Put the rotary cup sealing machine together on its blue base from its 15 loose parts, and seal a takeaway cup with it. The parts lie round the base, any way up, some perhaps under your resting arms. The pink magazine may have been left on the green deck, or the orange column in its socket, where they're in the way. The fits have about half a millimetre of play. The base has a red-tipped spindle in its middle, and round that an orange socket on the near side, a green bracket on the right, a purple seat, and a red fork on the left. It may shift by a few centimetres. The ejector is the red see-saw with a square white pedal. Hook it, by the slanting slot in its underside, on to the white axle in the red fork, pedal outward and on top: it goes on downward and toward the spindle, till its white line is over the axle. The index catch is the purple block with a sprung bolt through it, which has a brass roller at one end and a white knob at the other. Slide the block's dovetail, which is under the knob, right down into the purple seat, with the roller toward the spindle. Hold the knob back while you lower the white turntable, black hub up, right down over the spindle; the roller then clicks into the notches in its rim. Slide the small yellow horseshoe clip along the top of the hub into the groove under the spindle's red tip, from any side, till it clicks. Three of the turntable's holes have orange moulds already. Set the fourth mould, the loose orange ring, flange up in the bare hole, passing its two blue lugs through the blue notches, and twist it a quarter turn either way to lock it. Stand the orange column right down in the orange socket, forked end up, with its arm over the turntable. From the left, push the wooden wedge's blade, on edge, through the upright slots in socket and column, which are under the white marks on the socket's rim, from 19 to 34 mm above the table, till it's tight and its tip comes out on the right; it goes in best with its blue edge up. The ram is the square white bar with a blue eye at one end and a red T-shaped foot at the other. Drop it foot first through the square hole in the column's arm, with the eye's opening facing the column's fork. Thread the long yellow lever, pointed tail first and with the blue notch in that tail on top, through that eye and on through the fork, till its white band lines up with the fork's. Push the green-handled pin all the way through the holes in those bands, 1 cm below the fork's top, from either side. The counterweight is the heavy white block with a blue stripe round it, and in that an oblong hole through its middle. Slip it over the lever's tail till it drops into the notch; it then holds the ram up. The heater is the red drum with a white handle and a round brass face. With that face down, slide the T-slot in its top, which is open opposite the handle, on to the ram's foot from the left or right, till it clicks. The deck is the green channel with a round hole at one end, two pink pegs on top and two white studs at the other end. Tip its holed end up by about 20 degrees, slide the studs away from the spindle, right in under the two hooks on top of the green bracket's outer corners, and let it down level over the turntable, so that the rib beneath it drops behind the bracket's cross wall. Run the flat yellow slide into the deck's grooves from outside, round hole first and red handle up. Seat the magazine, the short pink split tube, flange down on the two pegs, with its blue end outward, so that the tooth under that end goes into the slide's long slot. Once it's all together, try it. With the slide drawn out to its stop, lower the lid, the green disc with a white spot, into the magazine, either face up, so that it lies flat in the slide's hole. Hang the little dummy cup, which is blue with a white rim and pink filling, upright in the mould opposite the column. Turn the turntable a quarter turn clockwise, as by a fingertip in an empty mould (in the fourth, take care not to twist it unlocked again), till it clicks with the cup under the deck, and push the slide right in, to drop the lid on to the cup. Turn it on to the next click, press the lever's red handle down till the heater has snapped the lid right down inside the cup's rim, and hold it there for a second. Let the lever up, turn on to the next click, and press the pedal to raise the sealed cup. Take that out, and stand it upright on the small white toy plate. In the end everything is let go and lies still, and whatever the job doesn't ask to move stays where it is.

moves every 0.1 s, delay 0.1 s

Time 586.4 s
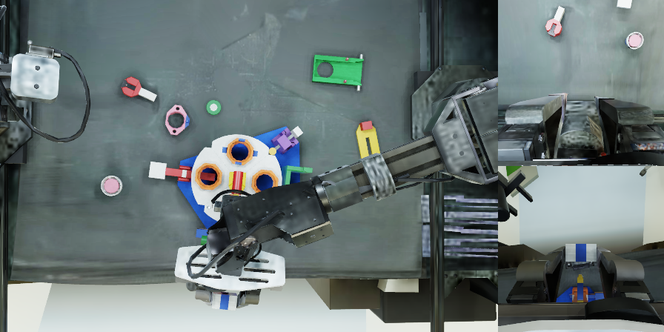C587 R500670202493581441401500512039 L428652280512599497502502600028

R500502501 L501507501501499504500
L501507501500499504500
L501507501500500504500
L502507501500500504500
L502507501501499504500
L502507501501499504500
L502507501501499503500
L502507501500500503500
L502507501500499504500
L501507501500499504500
L502507501501499504500
L502507501501499504500
R501502501 L502507501500500504500
R501501503 L501507501500500504500
R501501504 L501507501501499504500
R500501505 L502507501501499504500
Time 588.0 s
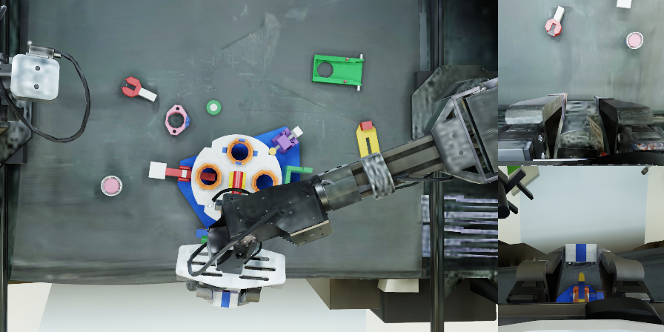C587 R501671202493581442401500512039 L428652280512599497502502600028

R500499505 L502507501501500504500
R501497505 L502507501500500503500
R501496505 L502507501500499503500
R501496505 L502507501501499504500
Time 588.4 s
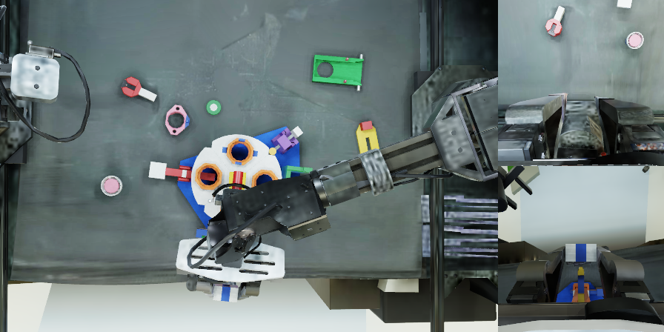C587 R501672204494581442401501512039 L428652280512599497502502600028

R501497505 L501507501501499504500
R500497506 L502507501500500504500
R500496507 L502507501500500504500
R501496507 L502507501501499504500
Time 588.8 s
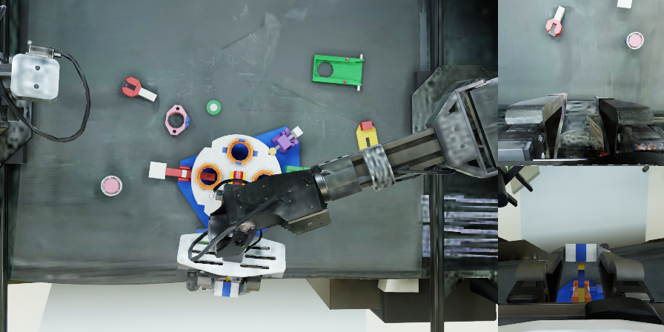C587 R501672206494581442401501511039 L428652280512599497502502600028

R501497510 L501507501501499504500
R499498511 L501507501501500504500
R497498511 L502507501500499503500
R496498511 L502507501500499504500
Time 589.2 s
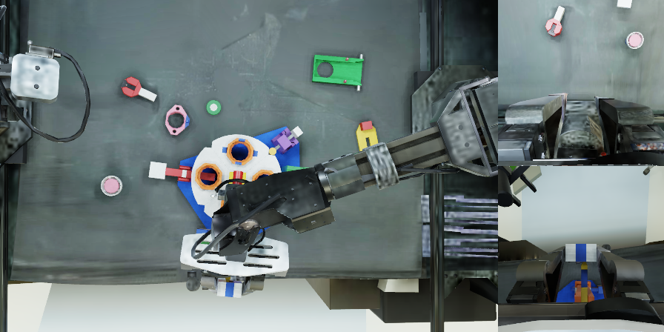C587 R502672206494580441401500510039 L428652280512599497502502600028

R496498511 L502507501500499504500
R496498511 L502507501501500504500
R496498511 L502507501501499504500
R496499511 L502507501500499503500
R496499510 L501507501500500504500
R496498511 L502507501501500504500
R496499511 L502507501501499504500
R496498511 L502507501501499504500
R496498511 L501507501500499504500
R496498510 L502507501500499503500
R496498510 L502507501500500504500
R497498505 L502507501501499504500
R498498500500501500490 L502507501501499504500
R498498495 L501507501501500504500
R499498490500500500490 L501507501500500504500
R496497486 L502507501500499503500
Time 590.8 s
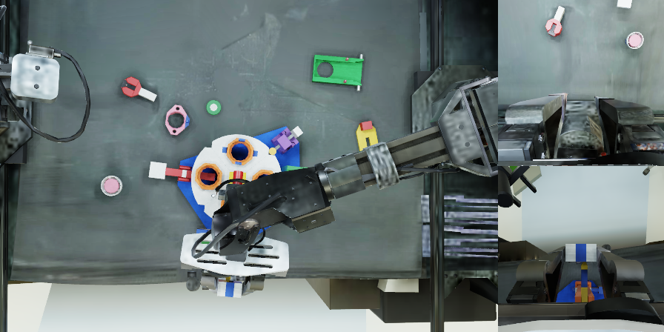C587 R502672206494580441401500511039 L428652280512599497502502600028

R495496482 L502507501501499504500
R495499481500500500490 L502507501501499504500
R498499482 L502507501501500504500
R499499485 L502507501500500503500
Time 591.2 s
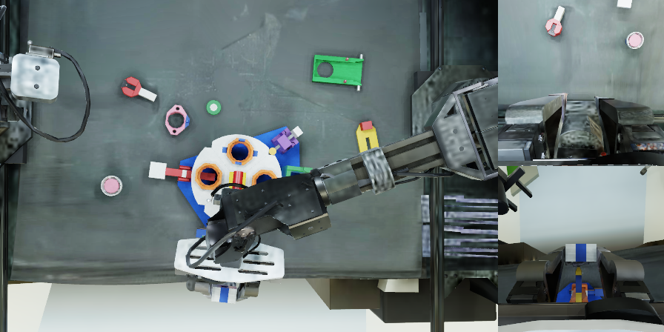C587 R500670204493581441401500512039 L428652280512599497502502600028

R498499487501500500490 L502507501500500503500
R499501492 L502507501501499504500
R501502495 L501507501501499504500
R502502498 L502507501500500504500
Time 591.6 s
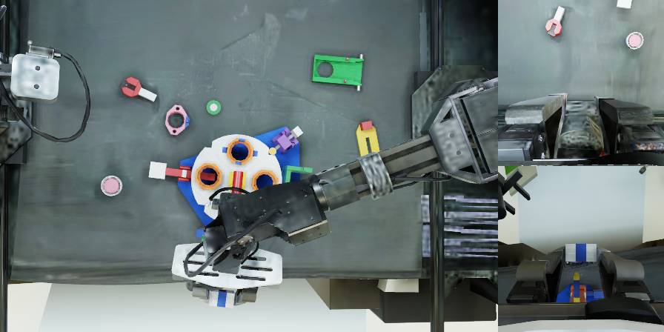C587 R499670203492581442401500513039 L428652280512599497502502600028

R502502498 L502507501500500504500
R502502498 L502507501500499504500
R502501496 L501507501501499504500
R502501496 L502507501501499504500
